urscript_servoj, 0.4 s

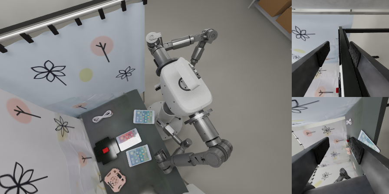R joints 165 106 -136 121 -25 51 -111, 58 -193 212, 99 8 -14, -15 18 -97, 45. L joints -125 -97 77 89 71 -90 148, 140 44 5, 31 -95 -5, 1 5 -100, 44. Camera 346 200 1302, -14 -31 -94, -90 43 0
servoj([2.8841, 1.8586, -2.3813, 2.1123, -0.4353, 0.8899, -1.9306]) # right
rq_move(132) # right
servoj([-2.1818, -1.6920, 1.3358, 1.5604, 1.2358, -1.5674, 2.5882]) # left
rq_move(136) # left

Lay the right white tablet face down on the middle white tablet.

rq_move(133) # right
servoj([-2.2051, -1.7353, 1.2619, 1.4756, 1.2288, -1.4804, 2.5108]) # left
rq_move(135) # left
